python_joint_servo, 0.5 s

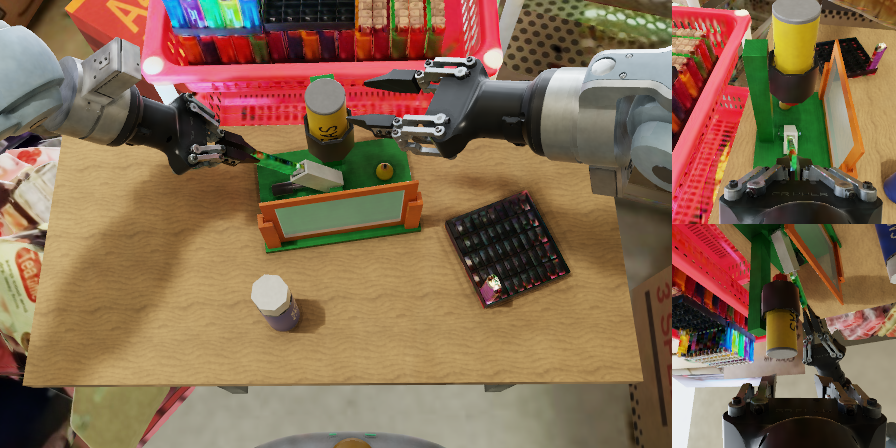R joints -113 -23 87 118 -87 19 21, 461 -35 814, 36 81 -46, -91 42 4, 43. L joints -64 -40 108 -97 -73 12 42, 485 103 652, 9 -64 -77, -99 -13 -1, 9. Camera 136 -29 1364, 34 4 -94, -1 -100 -4
right.servo_j([-1.968, -0.401, 1.514, 2.066, -1.511, 0.340, 0.368])
right.gripper.move(0.043)
left.servo_j([-1.114, -0.694, 1.882, -1.696, -1.266, 0.206, 0.735])
left.gripper.move(0.009)

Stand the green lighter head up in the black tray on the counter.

right.servo_j([-1.969, -0.348, 1.504, 2.053, -1.559, 0.310, 0.519])
right.gripper.move(0.044)
left.servo_j([-1.180, -0.474, 1.880, -1.834, -1.114, 0.115, 0.688])
left.gripper.move(0.000)
